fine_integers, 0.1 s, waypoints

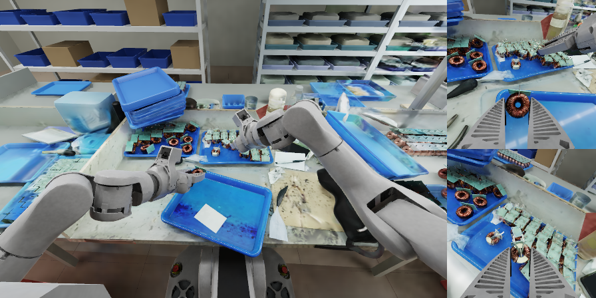R 489 -24 98, 69 22 -69, 50 -84 23, 36. L 329 133 79, 70 -31 -64, -33 -94 9, 49. Base. Camera -109 27 580, 75 1 -66, 1 -100 0
48890,-2441,9834,27356,8980,12351,3633,32891,13262,7866,26312,-3877,11965,4853,0,0,0

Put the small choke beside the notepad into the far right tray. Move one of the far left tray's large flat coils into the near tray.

49436,-585,8613,27499,9088,12286,0,32061,12247,6858,26398,-3606,11987,527,-11,7,1
